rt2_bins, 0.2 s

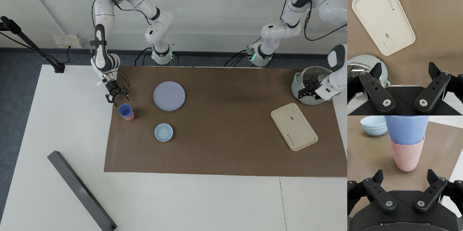R 489 -652 66, 74 48 -46, 54 -84 -1, 87. L 529 424 321, -4 1 -100, -5 -100 -1, 88. Camera 953 -294 1300, -30 -1 -95, -2 100 0

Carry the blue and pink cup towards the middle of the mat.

0 128 128 128 128 128 128 1 128 128 128 128 128 128 0
